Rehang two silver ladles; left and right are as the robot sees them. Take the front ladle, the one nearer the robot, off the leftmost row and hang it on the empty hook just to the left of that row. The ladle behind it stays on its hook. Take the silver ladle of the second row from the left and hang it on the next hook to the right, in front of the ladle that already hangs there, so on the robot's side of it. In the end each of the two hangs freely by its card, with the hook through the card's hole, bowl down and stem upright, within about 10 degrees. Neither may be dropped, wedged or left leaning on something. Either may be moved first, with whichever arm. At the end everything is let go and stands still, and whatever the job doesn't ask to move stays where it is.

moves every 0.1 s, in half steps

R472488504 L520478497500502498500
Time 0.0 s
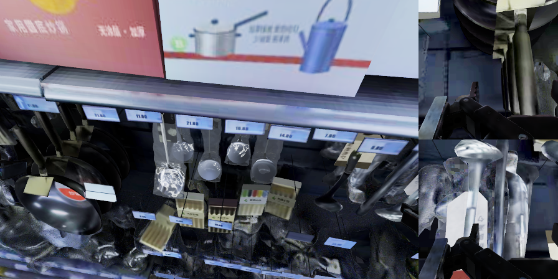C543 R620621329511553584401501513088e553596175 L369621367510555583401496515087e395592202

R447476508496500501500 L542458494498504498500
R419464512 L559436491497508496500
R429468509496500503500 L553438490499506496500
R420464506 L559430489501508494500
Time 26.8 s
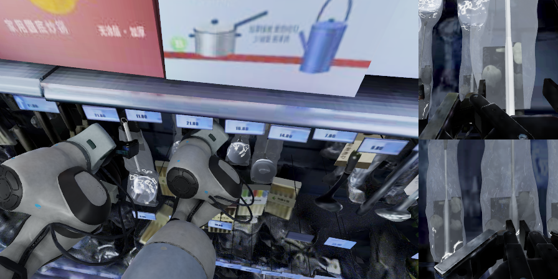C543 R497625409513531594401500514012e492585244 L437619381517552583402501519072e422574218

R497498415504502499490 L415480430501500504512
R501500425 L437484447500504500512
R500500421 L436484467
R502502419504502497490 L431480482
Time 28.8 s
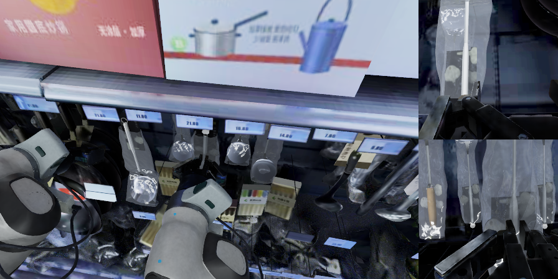C543 R498617365514522597401496516012e504601195 L419616373517553583402500520084e433590206

R589518476493498491490 L498502502
R580526478493496491490
R574530481493494491490
R558536483490494489490
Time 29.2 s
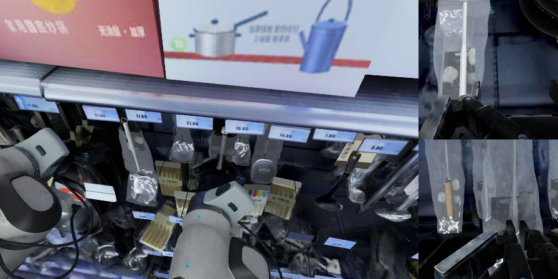C543 R509615363516520597402496517012e507599193 L419616373516554583402499519084e435590207

R548542485488494490490
R538546486489494492490 Le514506502
R534546487489492492490 Le519506503
R533548489489492492490
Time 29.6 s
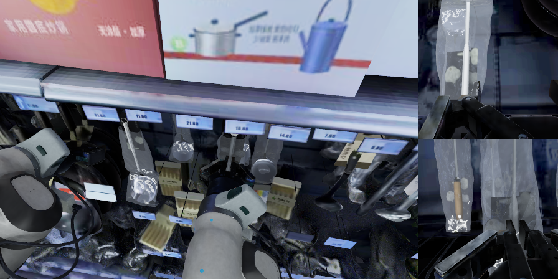C543 R514615362517519597402496518012e508599193 L419616373517554583402500520084e436590208

R531548489487492492490 L496500499
R525548490487492492490 L496498499
R521550493487492492490
R521552495486492490490 Le516510500
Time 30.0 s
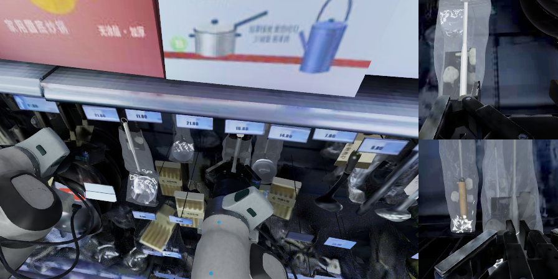C543 R517616362517519597402496518012e508598193 L419616374517554583402500520084e438591208

R522552497486492490490 Le518510501
R518550497486492490490
R514546498487492492490
R512544498487492492490
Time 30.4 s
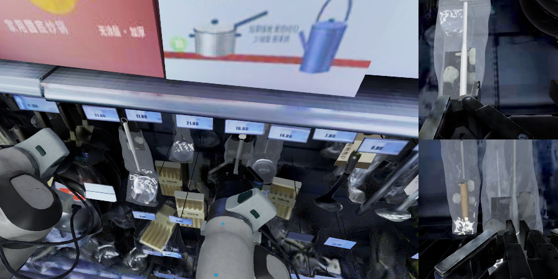C543 R518617362516519597402496518012e508597193 L419616373516553583402499520084e440592208

R510542499487492492490
R510542499486492490490
R510542497486494490490
R508538497489494494490
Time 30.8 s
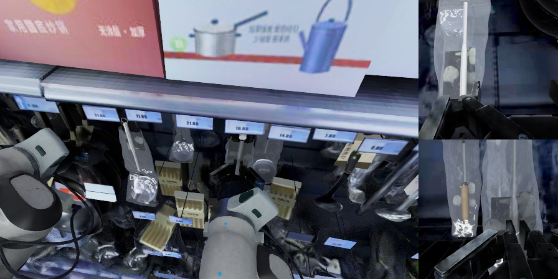C543 R519619362516521596401499516012e509595194 L419616373516553583402499520084e440592208

R504530497491496497490
R497518496494496499490
R495508497
R495498497
